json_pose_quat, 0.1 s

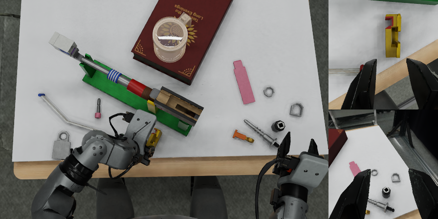R 187 -284 212, 88 -33 -34, -35 -94 0, 44. L 203 33 49, 15 -28 -95, -47 -86 18, 34. Camera 125 -11 952, 18 -1 -98, -4 -100 0
{"right": {"position": [0.187, -0.284, 0.212], "rotation": [0.102, 0.805, -0.144, 0.567], "gripper": 0.044}, "left": {"position": [0.203, 0.033, 0.049], "rotation": [0.121, 0.959, -0.232, 0.109], "gripper": 0.034}}

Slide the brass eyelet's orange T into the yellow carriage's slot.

{"right": {"position": [0.187, -0.285, 0.212]}, "left": {"position": [0.202, 0.028, 0.034], "rotation": [0.122, 0.959, -0.235, 0.106]}}
